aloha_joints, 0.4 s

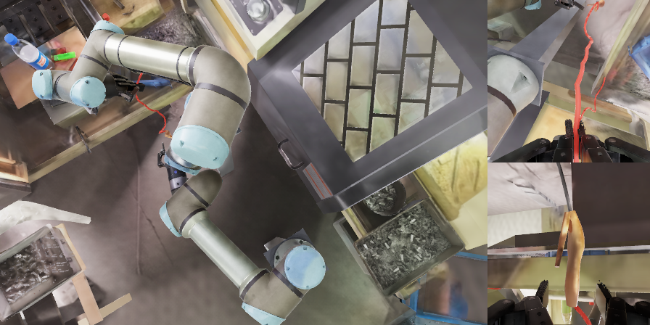R joints 195 20 62 -253 -122 9, -172 383 35, 28 95 -16, -95 30 5, 56. L joints 216 -104 127 -84 -118 117, -140 456 519, 63 -8 -77, -20 94 -26, 6. Camera -91 -95 1730, 9 14 -99, 85 -53 0
[3.767, -1.819, 2.221, -1.460, -2.055, 2.044, 0.07, 3.403, 0.356, 1.089, -4.409, -2.130, 0.156, 0.64]

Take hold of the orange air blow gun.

[3.767, -1.819, 2.221, -1.460, -2.055, 2.044, 0.00, 3.379, 0.361, 0.964, -4.248, -2.169, 0.174, 0.59]
